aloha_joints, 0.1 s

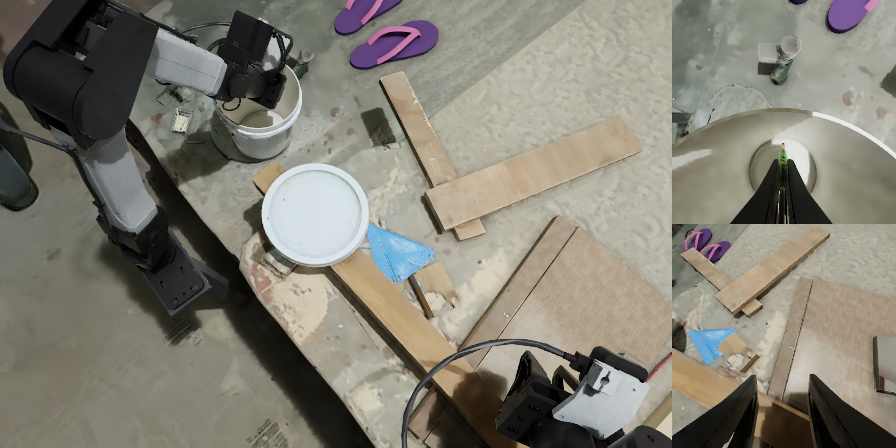R joints 19 69 60 -36 -9 -4, 318 -173 218, 61 37 -70, 47 -88 -6, 39. L joints 24 107 45 5 -5 1, 358 480 -18, 46 29 -84, 42 -90 -9, 6. Camera 141 2 744, 18 21 -96, 78 -62 1
[0.413, 1.869, 0.787, 0.084, -0.084, 0.023, 0.07, 0.334, 1.196, 1.045, -0.632, -0.154, -0.073, 0.40]

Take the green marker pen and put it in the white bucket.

[0.429, 1.984, 0.742, 0.232, -0.093, 0.028, 0.00, 0.323, 1.176, 1.092, -0.737, -0.065, -0.032, 0.40]
